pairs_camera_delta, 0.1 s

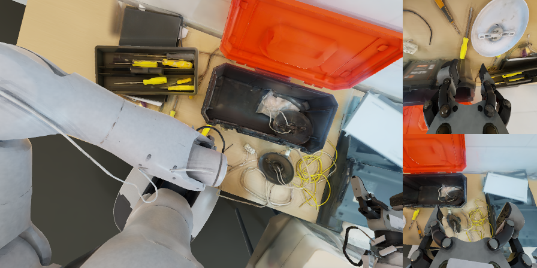R 427 117 446, 24 -83 50, 96 29 2, 121. L -9 22 636, -2 -17 99, -96 -27 -6, 43. Camera 770, -1 10 -100

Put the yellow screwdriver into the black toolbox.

L: position x=+12 y=+1 z=+14 rotation rx=+3.4 ry=-2.4 rz=+8.7 grip=-1
